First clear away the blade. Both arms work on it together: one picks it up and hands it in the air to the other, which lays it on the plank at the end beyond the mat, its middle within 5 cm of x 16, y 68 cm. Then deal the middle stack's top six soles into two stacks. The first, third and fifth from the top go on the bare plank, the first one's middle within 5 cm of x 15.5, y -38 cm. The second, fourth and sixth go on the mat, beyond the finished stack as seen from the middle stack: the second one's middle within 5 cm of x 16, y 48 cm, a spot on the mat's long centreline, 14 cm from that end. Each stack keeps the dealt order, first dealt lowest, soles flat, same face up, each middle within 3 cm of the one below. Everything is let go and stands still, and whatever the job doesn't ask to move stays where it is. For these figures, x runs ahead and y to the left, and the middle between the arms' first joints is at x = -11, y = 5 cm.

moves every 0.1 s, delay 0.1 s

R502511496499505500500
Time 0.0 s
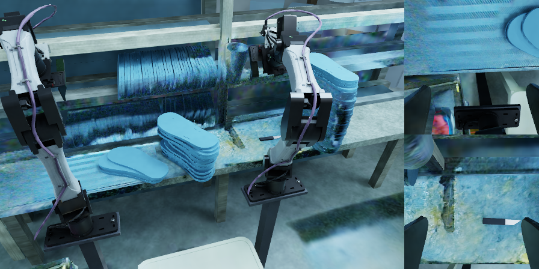C538 R554622495478558579597502525087 L382619448490588546597499525087

R505521491499510501500
R508531487499516501500
R511529487502520501500
R511519494505520501500
R513519496505522501500
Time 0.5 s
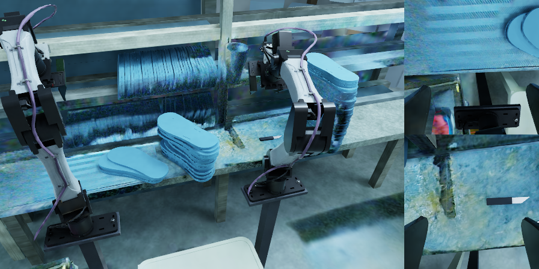C538 R555637487489565575599504511087 L382619448490588546597499525087

R514521497505524501500
R513519498505522501500
R514521499505525501500
R514522501505528501500
R513527503505531501500
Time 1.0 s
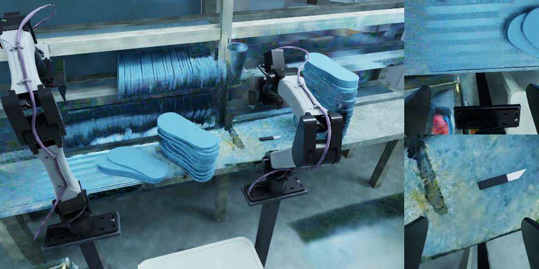C538 R557649483506567574599503490087 L382619448490588546597499525087

R514527505505533501500
R514525509505534501500
R513524512505535501500
R511524515505535501500
R509523515505535501500
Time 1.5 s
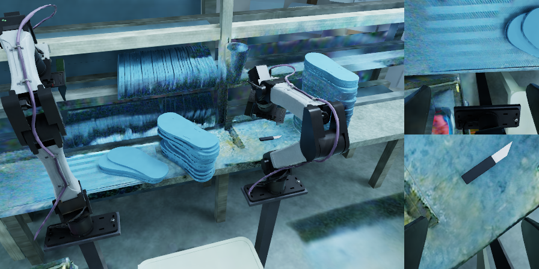C538 R559663483530570565590500457087 L382619448490588546597499525087

R508521517506534501500
R507520518506534500500
R505517521507533500500
R503512523508531500500
R503502520509524500500
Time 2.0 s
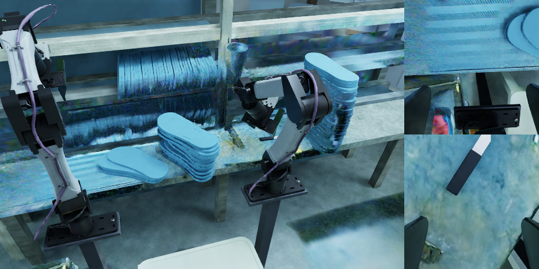C538 R560679487553573542565496424087 L382619448490588546597499525087

R504500515507521499500
R505500512505518498500
R506503509502517497500
R507503504500515496500
R507501501499512496500
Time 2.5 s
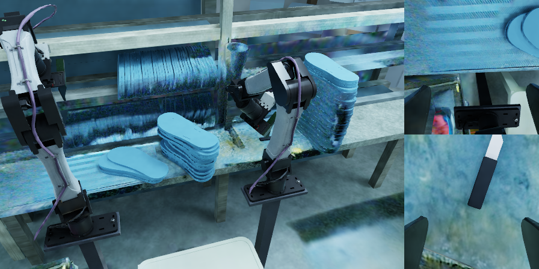C538 R559683493559573534548503412087 L382619448490588546597499525087

R508499501499510496500
R508499500499510495500
R509501500498510495500
R509501500497509495500
R510498498497507495500
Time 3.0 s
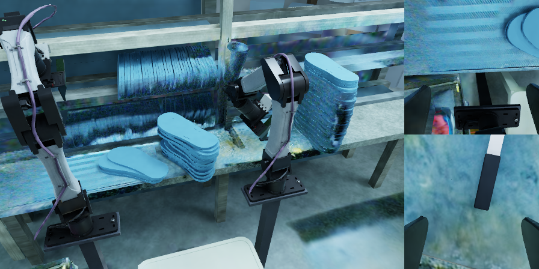C538 R558686494561574528539503408087 L382619448490588546597499525087

R509495498498505495500
R509493498498503495500
R508493498498502495500
R508493498497502495500
R508493498497502495500
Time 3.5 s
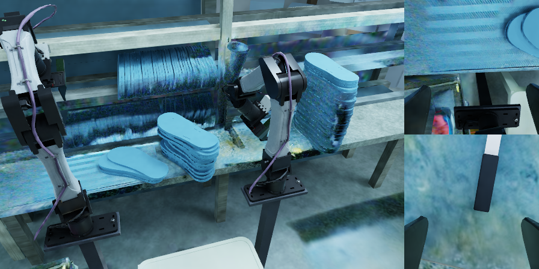C538 R559686495562574526536503407087 L382619448490588546597499525087

R508495498498501495500
R506497497498501496500
R504498497499500497500
R502499498
hold
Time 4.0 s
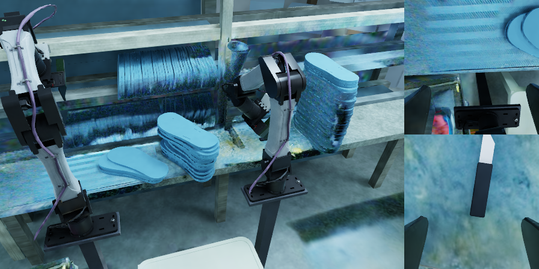C538 R560685494566571524535500406087 L382619448490588546597499525087

hold
hold
hold
R503508500500500500460
R505514500500500500460
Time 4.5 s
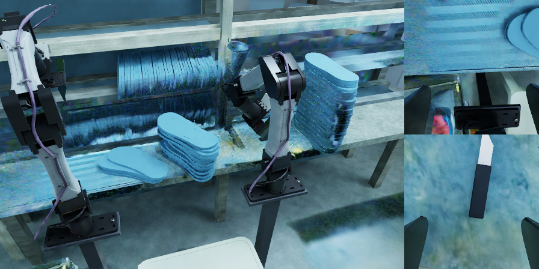C538 R561684494566571524535500406079 L382619448490588546597499525087

R506515500500500500474
R506518500
R504518501
R503517502
R502515501
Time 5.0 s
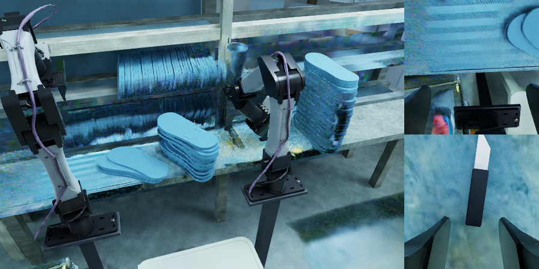C538 R563688494567571523533499406045 L382619448490588546597499525087

R502514502
R502515501
R503516501
R502514500
R502511500
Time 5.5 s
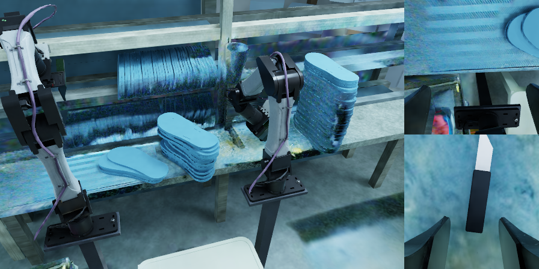C538 R563692494567571523533499406045 L382619448490588546597499525087

R501508500
R501508500
R501507499
R501507499
R501506499
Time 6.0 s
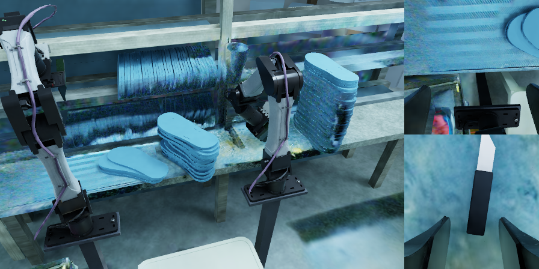C538 R563693495566571524534500406045 L382619448490588546597499525087

R501503500
R500502501
hold
R499502499
R500502499
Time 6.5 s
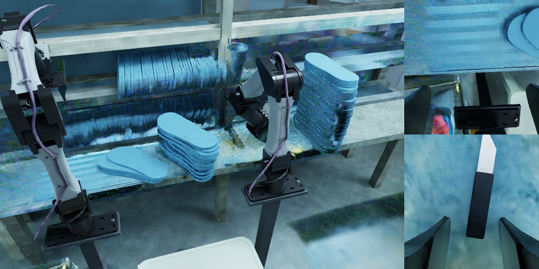C538 R564693495567570525535500406045 L382619448490588546597499525087

R500502498
R499501499
R500502498
R499502499
R499501499
R499501499
R499501499499501501460
R499501499499501501460
R499501499499500502473
R498501499499500502484
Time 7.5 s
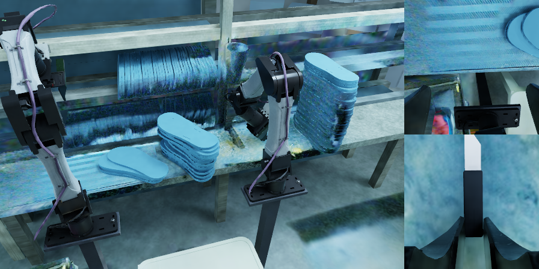C538 R564693495567570525535500406016 L382619448490588546597499525087

R498501499499500502484
R498501499499500502484
R498501499
R498501499
R500489496499499502490
R502476493499497502490
R502468490499489502490
R503460489500481500490
R503461489500475498490
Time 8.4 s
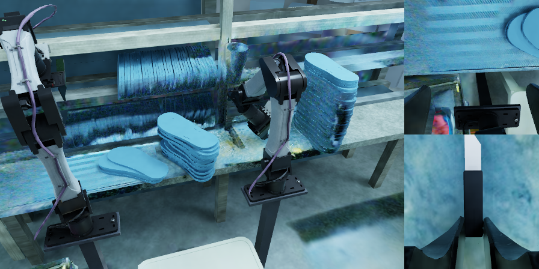C538 R564690493563573527538501408016 L382619448490588546597499525087

R502466493500472497490
R501470497500470497490
R499471501502469497490
R498469504503469498490
R497468505504468498490
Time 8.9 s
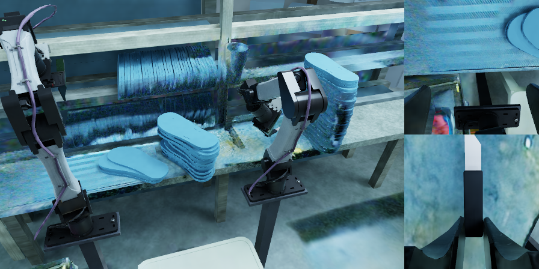C538 R566681486552574542565498424016 L382619448490588546597499525087

R496468506505468499490
R495469505505467499490
R494470505505467499490
R492470505506466499490
R490471505506466499490
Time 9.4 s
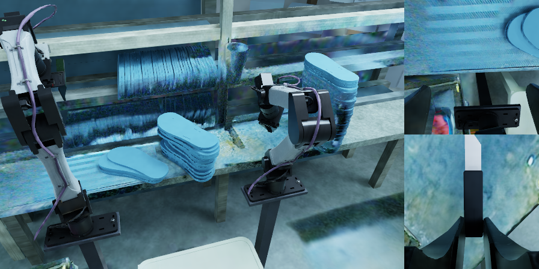C538 R567673484533575557586499450016 L382619448490588546597499525087

R489471504507466499490
R488472502506465499490
R487471501506465499490
R487474503507473499490
R486470505508474499490
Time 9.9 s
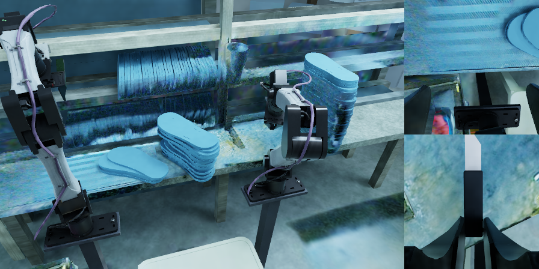C538 R566669482511576564598502481016 L382619448490588546597499525087

R487466507510476499490
R490464507511477500490
R491465509512482499490
R490466508512482499490
R489466508511481499490
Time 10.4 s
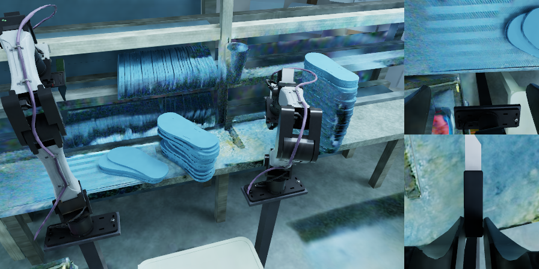C538 R564667481495577564600504502016 L382619448490588546597499525087

R491464508512480499490
R491464508512482499490
R492470508511486499490
R492473508510490499490
R495475508509493499490
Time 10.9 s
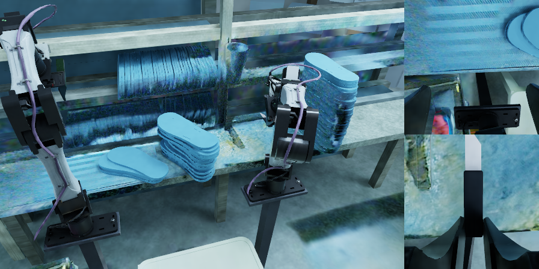C538 R562664481484575564598506518016 L382619448490588546597499525087

R496475509509495498490
R497475509509495498490
R497474510510496498490
R498478509509497499490
R498486505506498499490
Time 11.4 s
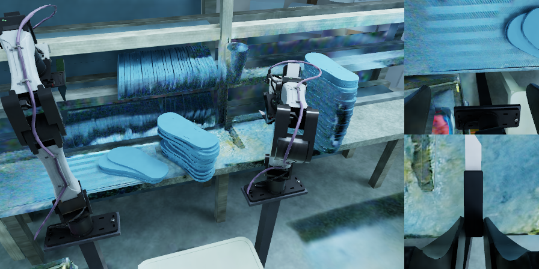C538 R562661482482573566598505521016 L382619448490588546597499525087

R499492503504499499490
R500496503
R500497502
R500498502
R500498502
